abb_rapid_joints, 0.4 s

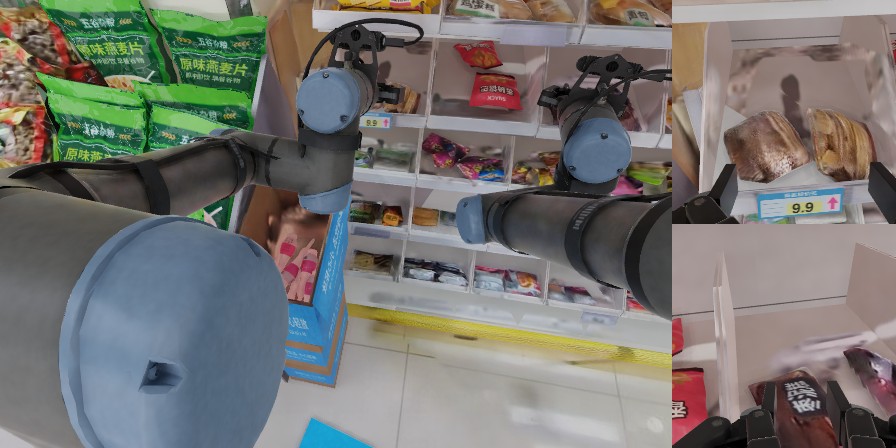R joints -75 -118 -113 25 63 12, 742 -350 79, 89 -25 -39, -27 -96 0, 35. L joints -98 -111 -107 3 91 -1, 706 46 103, 81 -11 -58, -13 -99 0, 87. Camera 79 -2 609, 52 12 -84, 12 -99 -6
T_ROB_R: MoveAbsJ [-75.1,-117.6,-113.1,25.2,62.5,11.6], vmax, fine, tool0;
T_ROB_R: g_MoveTo 35.3;
T_ROB_L: MoveAbsJ [-98.1,-110.7,-107.5,2.8,90.9,-1.4], vmax, fine, tool0;
T_ROB_L: g_MoveTo 86.8;

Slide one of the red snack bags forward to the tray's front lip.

T_ROB_R: MoveAbsJ [-72.5,-117.8,-113.1,25.7,60.7,12.0], vmax, fine, tool0;
T_ROB_R: g_MoveTo 35.0;
T_ROB_L: MoveAbsJ [-96.4,-108.5,-109.4,2.4,89.8,-0.7], vmax, fine, tool0;
T_ROB_L: g_MoveTo 87.2;
